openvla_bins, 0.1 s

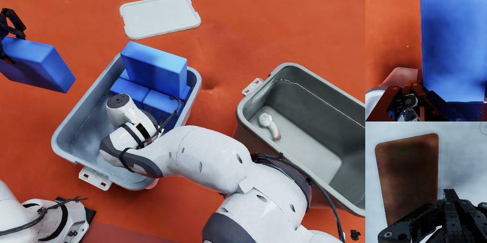R -201 144 844, -3 60 80, -40 72 -56, 3. L -495 -207 587, 0 45 89, 26 -86 44, 71. Camera 855, 0 -46 -89

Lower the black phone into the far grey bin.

131 120 128 135 131 125 129 128 128 128 128 128 128 93
